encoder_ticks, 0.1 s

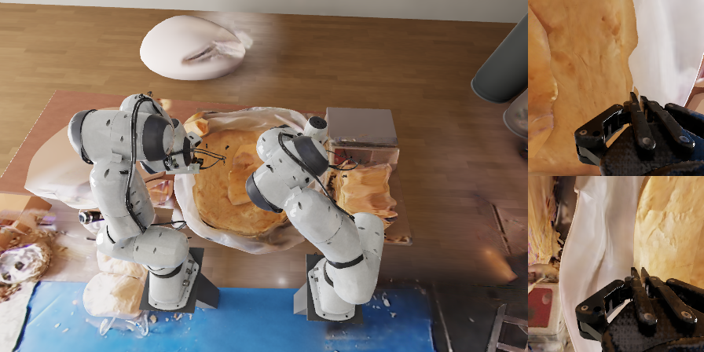R joints 73 44 -54 -132 68 142 -41, 481 -203 96, 1 2 -100, -10 100 2, 9. L joints -7 17 6 -149 -16 167 7, 431 313 110, 1 -2 -100, -10 100 -3, 9. Camera -195 -38 1245, 48 2 -88, 5 -100 1
2874,2552,1430,545,2816,3659,1576,9,1967,2241,2119,348,1865,3946,2124,9

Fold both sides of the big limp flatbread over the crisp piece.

2927,2504,1377,530,2763,3627,1624,0,1942,2172,2120,339,1878,3883,2085,0
